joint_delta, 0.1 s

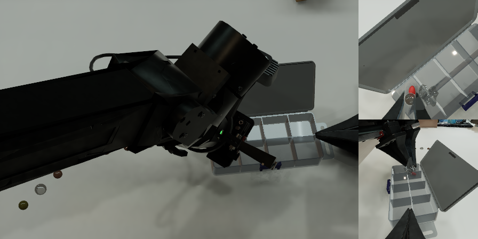R joints -8 126 67 -40 -77 -102, 354 -184 30, 9 97 -23, 100 -9 -1, 0. L joints -47 123 90 -30 -7 -10, 359 -56 28, 36 -26 -90, -58 -82 0, 12. Camera 5 0 695, 49 -1 -87, -1 -100 0

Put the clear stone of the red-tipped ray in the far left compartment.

R500502495504534502500 L501499501505495497495
